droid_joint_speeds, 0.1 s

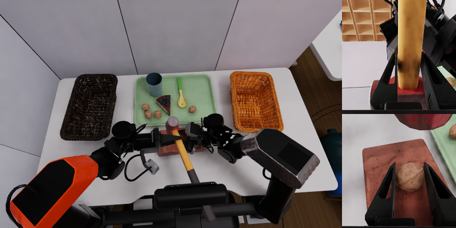R joints 36 114 -36 -52 41 -21, 270 1 68, 18 95 -27, 98 -19 0, 31. L joints -37 100 -35 -57 -48 96, 236 -1 177, 4 -100 -8, -3 8 -100, 24. Camera 50 29 766, 42 -3 -91, -7 -100 0

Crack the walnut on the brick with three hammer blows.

[0.00, 0.00, 0.00, 0.00, 0.00, 0.00, 1.00, 0.03, 0.50, 0.41, -0.81, -0.03, 0.02, 1.00]
